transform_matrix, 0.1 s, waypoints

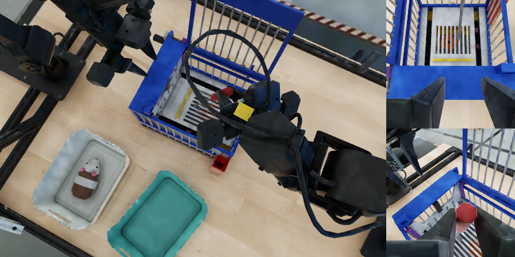R 58 24 251, 47 73 -49, 75 -63 -23, 15. L 60 187 213, 2 -55 -84, -100 -3 -1, 34. Camera -119 -3 732, 20 10 -97, 45 -89 0
right matrix: 0.475 0.746 0.467 0.058 0.261 -0.626 0.735 0.024 0.841 -0.227 -0.492 0.251; gripper: 0.015
left matrix: 0.023 -0.999 0.022 0.060 -0.835 -0.031 -0.549 0.187 0.549 -0.005 -0.836 0.213; gripper: 0.034

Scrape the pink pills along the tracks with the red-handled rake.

right matrix: 0.485 0.741 0.465 0.016 0.204 -0.613 0.763 0.046 0.850 -0.275 -0.448 0.229; gripper: 0.000
left matrix: 0.024 -0.999 0.029 0.060 -0.836 -0.036 -0.547 0.187 0.548 -0.011 -0.837 0.212
